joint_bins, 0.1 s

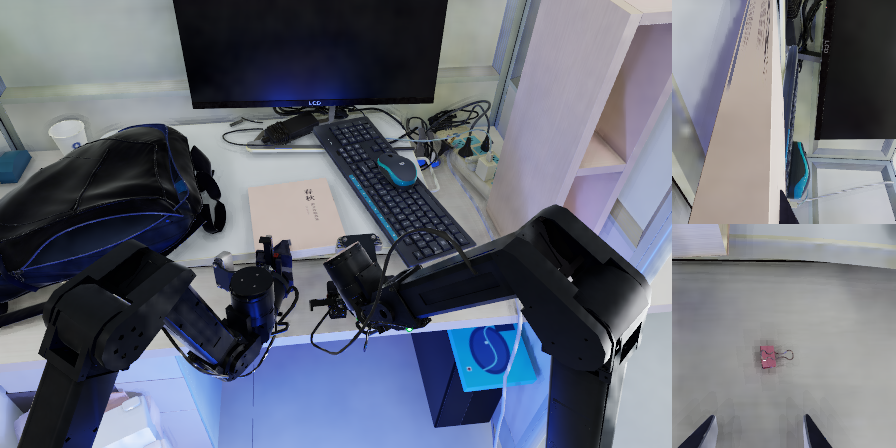R joints 38 106 52 3 25 26, 390 -115 51, 70 -1 -72, 0 -100 1, 43. L joints -39 132 59 69 -22 -92, 473 6 92, 95 -29 -11, 11 -1 99, 18. Camera -138 -10 735, 72 -9 -69, -12 -99 0

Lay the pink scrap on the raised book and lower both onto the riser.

126 135 131 132 127 126 127 131 126 129 128 131 129 0
